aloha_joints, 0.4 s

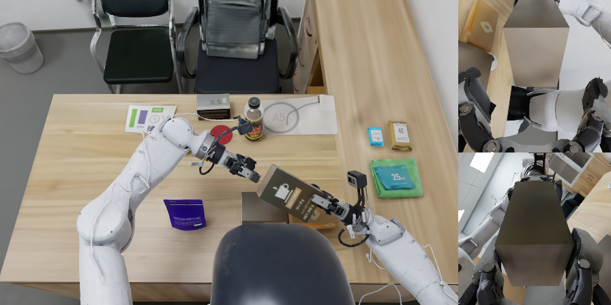R joints -63 -32 46 -86 45 -56 35, 423 -174 276, 36 87 34, 58 8 -81, 77. L joints 0 -71 1 -47 -63 -38 -80, 462 -22 320, -37 -87 -34, -57 -8 82, 110. Camera 67 32 1214, 46 2 -89, 1 -100 -2
[-0.002, -1.241, 0.017, -0.827, -1.100, -0.660, -1.399, 0.92, -1.104, -0.557, 0.800, -1.500, 0.788, -0.972, 0.611, 0.64]

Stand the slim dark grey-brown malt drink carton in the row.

[-0.007, -1.240, 0.049, -0.917, -1.031, -0.634, -1.273, 0.91, -1.104, -0.557, 0.800, -1.500, 0.788, -0.972, 0.612, 0.30]
